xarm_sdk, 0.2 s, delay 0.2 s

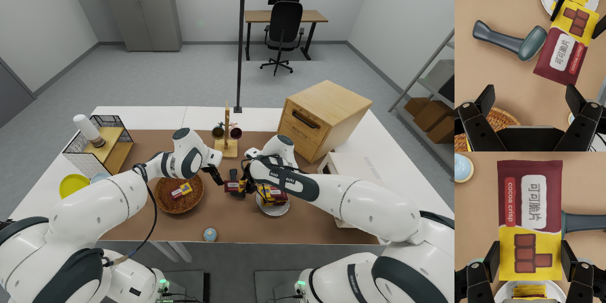R 381 -53 164, -3 40 -92, 100 4 -2, 66. L 408 65 198, 6 -35 -93, -91 -40 10, 87. Camera -81 17 964, 65 1 -76, 1 -100 -1
right.set_servo_cartesian([381.4, -53.2, 164.5, -178.9, -23.6, 92.0])
right.set_gripper_position(641)
left.set_servo_cartesian([407.8, 65.4, 198.4, 174.0, -20.2, -64.0])
left.set_gripper_position(845)

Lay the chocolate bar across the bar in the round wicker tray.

right.set_servo_cartesian([387.8, -23.9, 161.9, -178.8, -24.8, 91.3])
right.set_gripper_position(256)
left.set_servo_cartesian([393.3, 63.3, 198.0, 177.0, -26.1, -77.4])
left.set_gripper_position(850)
